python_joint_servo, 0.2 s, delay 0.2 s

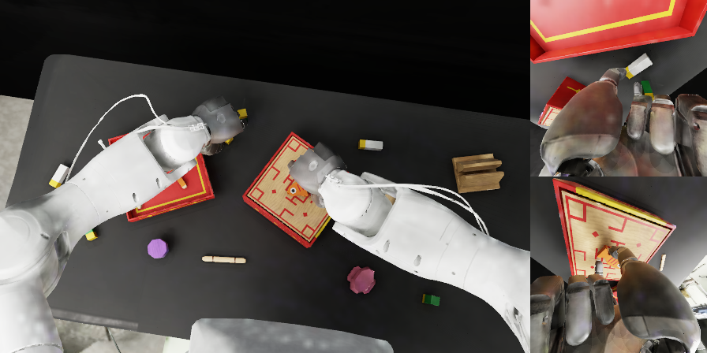R joints 90 -25 -24 87 -109 11 -13, 440 -14 94, 7 -10 -99, -83 -56 0, 27, tips -48 -77 196, -46 -112 196, -26 -77 96, -8 -80 90, 10 -87 79. L joints 75 -40 -8 67 -127 2 6, 521 183 36, 11 9 -99, 89 -44 6, 29, tips -47 77 194, -46 113 194, -25 79 99, -6 81 93, 14 87 84. Camera 257 46 1030, 19 3 -98, 18 -98 0
right.servo_j([1.575, -0.441, -0.419, 1.518, -1.895, 0.183, -0.224])
right.gripper.move(0.027)
right.move_thumb(-0.048, -0.077, 0.196)
right.move_index(-0.046, -0.112, 0.196)
right.move_middle(-0.026, -0.077, 0.096)
right.move_ring(-0.008, -0.080, 0.090)
right.move_little(0.010, -0.087, 0.079)
left.servo_j([1.308, -0.703, -0.131, 1.175, -2.211, 0.037, 0.105])
left.gripper.move(0.029)
left.move_thumb(-0.047, 0.077, 0.194)
left.move_index(-0.046, 0.113, 0.194)
left.move_middle(-0.025, 0.079, 0.099)
left.move_ring(-0.006, 0.081, 0.093)
left.move_little(0.014, 0.087, 0.084)

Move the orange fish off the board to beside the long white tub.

right.servo_j([1.558, -0.428, -0.425, 1.494, -1.903, 0.168, -0.221])
left.gripper.move(0.031)
left.move_thumb(-0.047, 0.077, 0.193)
